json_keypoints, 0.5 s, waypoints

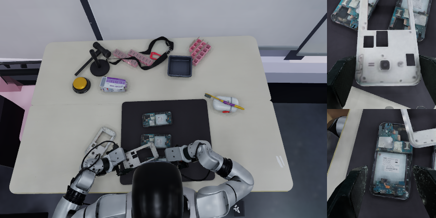R 160 -29 61, -13 68 -72, 99 17 -2, 52. L 175 130 54, 22 -69 -69, -94 -33 4, 69. Camera -1 -19 989, 38 0 -92, -5 -100 -2
{"right": {"points": [175.7, -110.6, 148.0, 124.4, -35.5, 61.9, 195.6, -23.4, 60.3]}, "left": {"points": [149.3, 213.3, 136.9, 133.0, 115.7, 55.7, 217.4, 145.2, 52.4]}}

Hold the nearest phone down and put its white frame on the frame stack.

{"right": {"points": [164.9, -127.4, 134.0, 122.4, -50.5, 43.3, 200.5, -48.2, 42.3]}, "left": {"points": [152.5, 325.7, 130.7, 195.7, 242.4, 47.6, 242.3, 297.4, 47.9]}}
